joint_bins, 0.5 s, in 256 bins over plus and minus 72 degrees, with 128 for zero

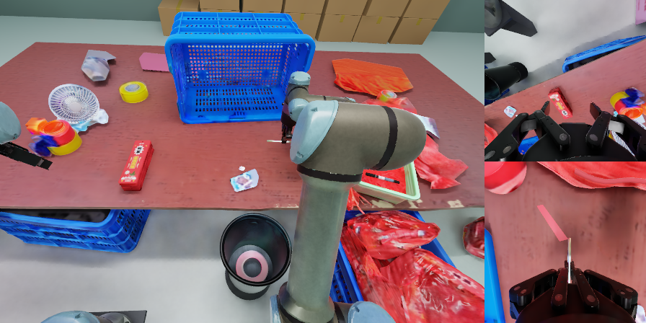R joints 83 -52 78 -117 -90 -96, 725 -264 59, 0 0 -100, -100 1 0, 6. L joints 111 -100 112 -114 -108 46, 408 524 278, 30 -20 -93, 44 90 -5, 88. Camera -15 -14 769, 65 -5 -76, -3 -100 4

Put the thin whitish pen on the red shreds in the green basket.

126 126 130 128 128 127 0 128 128 128 128 128 128 255
